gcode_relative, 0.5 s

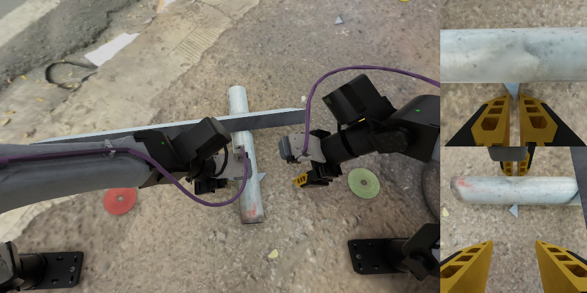R 197 -183 73, -3 51 -86, 100 5 -1, 59. L 192 -25 9, 2 -52 -85, -100 -4 1, 9. Camera 49 2 547, 39 -3 -92, -4 -100 2

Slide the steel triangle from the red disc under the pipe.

T1 G91 G1 X0.0 Y0.0 Z0.0 A0.0 B0.0 C0.0 S60.3
T2 G91 G1 X0.0 Y-5.6 Z-0.6 A0.7 B-0.2 C-0.2 S7.2
